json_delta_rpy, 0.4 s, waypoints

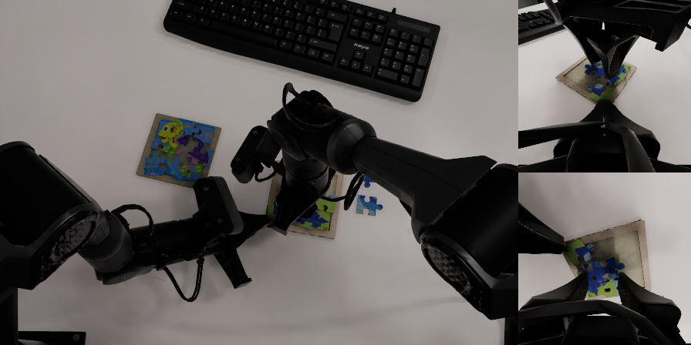R 253 -63 28, -10 -7 -99, 89 -45 -6, 41. L 219 4 15, 35 -77 -53, -91 -42 0, 0. Camera 7 -9 852, 33 2 -94, 3 -100 -1

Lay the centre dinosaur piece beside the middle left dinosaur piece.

{"right": {"position": {"x": 2.7, "y": 3.4, "z": 10.2}, "rotation": {"roll": 0.3, "pitch": -0.3, "yaw": -0.9}, "grip": 0.39}, "left": {"position": {"x": -0.9, "y": 1.8, "z": -3.5}, "rotation": {"roll": 1.4, "pitch": 1.0, "yaw": 0.1}}}
